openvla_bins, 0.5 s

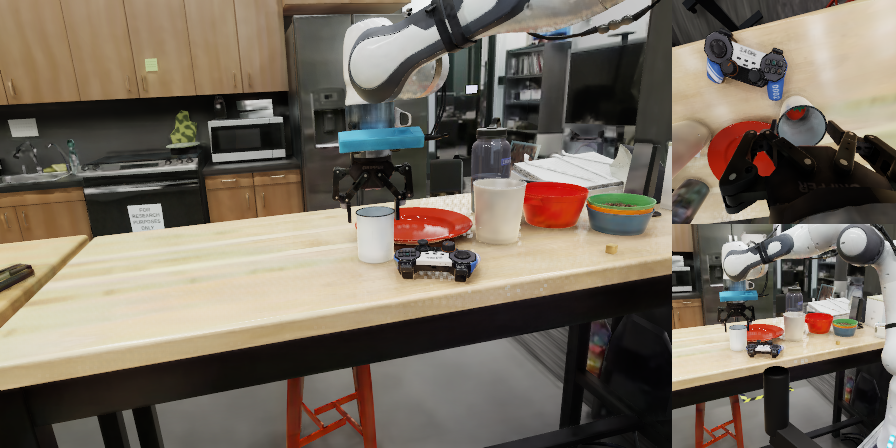R 71 -6 820, 6 96 27, -100 6 1, 86. Camera 305, -6 -96 -28

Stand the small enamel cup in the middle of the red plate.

128 128 128 128 128 128 94
